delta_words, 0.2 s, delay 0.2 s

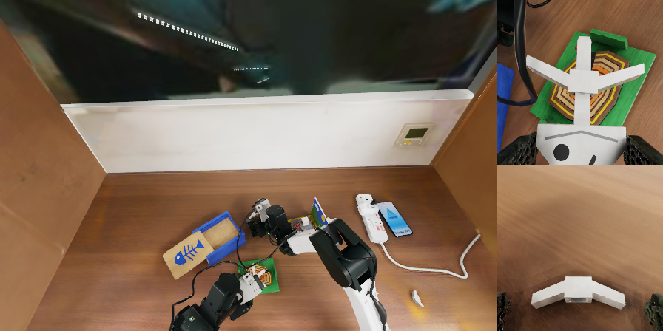R 11 859 530, -47 51 72, 84 -1 55, 87. L -36 789 242, 42 69 59, 54 34 -77, 51. Camera 882, -2 72 69, 100 3 0

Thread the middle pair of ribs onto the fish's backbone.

R left 3 down 8 away 2 tipaway 0 open 1 L right 0 tipaway 0 close 11
